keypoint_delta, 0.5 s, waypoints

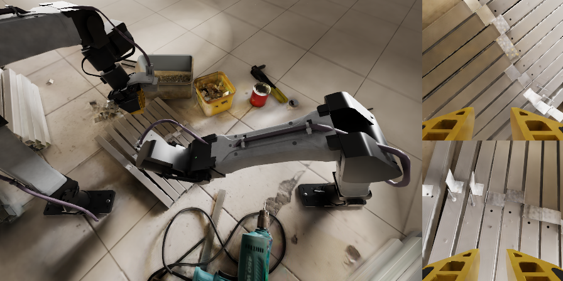R -153 481 200, -56 69 46, 56 -9 82, 20. L -222 419 340, 31 93 -21, 12 -25 -96, 28. Camera 559, 1 88 47, 100 -1 0

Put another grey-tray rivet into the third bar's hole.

R550437489479481498488485507 L494500497503500500498502508
